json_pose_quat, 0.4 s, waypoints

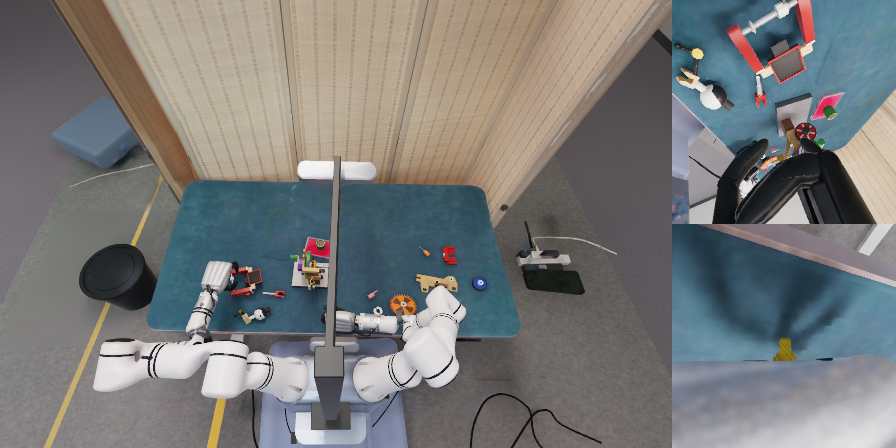R 279 0 28, 49 23 -84, -31 95 7, 19, tips -23 98 118, -42 113 145, -35 73 84, -48 74 69, -61 80 56. L 350 333 183, 25 -64 -73, 93 -6 37, 32, tips 28 90 116, 53 121 138, 44 73 82, 57 75 69, 70 80 55. Camera -156 -2 1303, 54 -1 -84, -1 -100 1
{"right": {"position": [0.279, 0.000, 0.028], "rotation": [0.271, -0.143, 0.948, 0.080], "gripper": 0.019, "thumb": [-0.023, 0.098, 0.118], "index": [-0.042, 0.113, 0.145], "middle": [-0.035, 0.073, 0.084], "ring": [-0.048, 0.074, 0.069], "little": [-0.061, 0.080, 0.056]}, "left": {"position": [0.350, 0.333, 0.183], "rotation": [0.349, 0.718, 0.592, -0.114], "gripper": 0.032, "thumb": [0.028, 0.090, 0.116], "index": [0.053, 0.121, 0.138], "middle": [0.044, 0.073, 0.082], "ring": [0.057, 0.075, 0.069], "little": [0.070, 0.080, 0.055]}}

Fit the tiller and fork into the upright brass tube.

{"right": {"position": [0.309, -0.112, 0.111], "rotation": [0.210, 0.026, 0.964, 0.164], "gripper": 0.000}, "left": {"position": [0.353, 0.229, 0.057], "rotation": [0.243, 0.696, 0.627, -0.250], "gripper": 0.038, "index": [0.053, 0.120, 0.138]}}
